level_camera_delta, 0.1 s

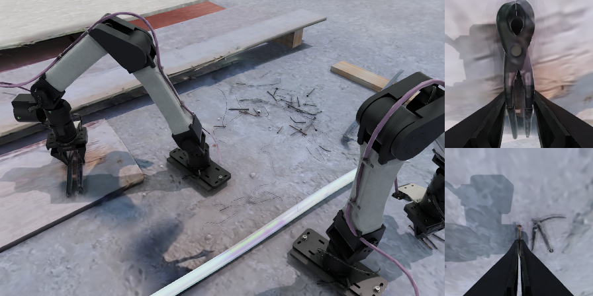R 466 686 506, 3 100 0, 94 -3 33, 2. L -426 679 758, 0 100 1, 97 0 25, 39. Camera 713, 0 64 77, 100 0 0

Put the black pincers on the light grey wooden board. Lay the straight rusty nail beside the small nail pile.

R490512496499498506522 L503512495499500498537
